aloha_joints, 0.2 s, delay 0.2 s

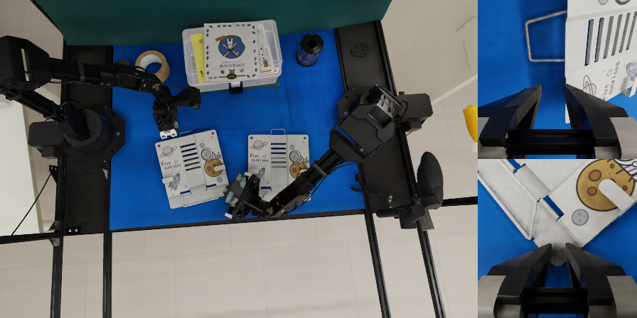R joints 40 41 -2 -64 51 112, -224 34 16, 37 66 -66, 87 -50 -1, 13. L joints 13 -1 45 -29 52 25, -19 198 55, -38 -5 -92, -92 -12 38, 23. Camera -318 -2 941, 21 -1 -98, -8 -100 0
[0.226, -0.014, 0.793, -0.507, 0.903, 0.428, 0.37, 0.698, 0.717, -0.038, -1.114, 0.894, 1.959, 0.20]

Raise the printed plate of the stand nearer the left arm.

[0.416, 0.067, 0.879, -0.841, 1.035, 0.847, 0.40, 0.694, 0.725, -0.040, -1.096, 0.892, 1.950, 0.20]
